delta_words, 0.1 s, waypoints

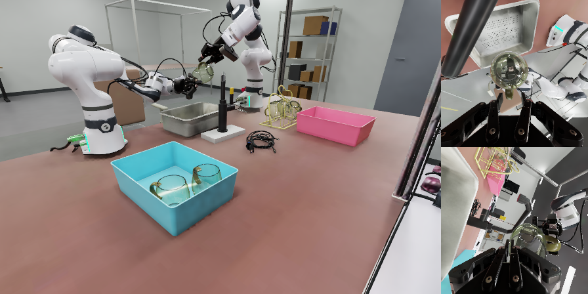R -112 178 1257, 79 -21 -57, 7 -90 44, 8. L -90 73 1296, -73 62 27, -61 -42 -67, 46. Camera 429, 0 40 91, 100 -1 0

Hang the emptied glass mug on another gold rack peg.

R right 1 tipright 1 close 8 L left 7 down 14 away 9 tipnear 1 tipright 1 open 1
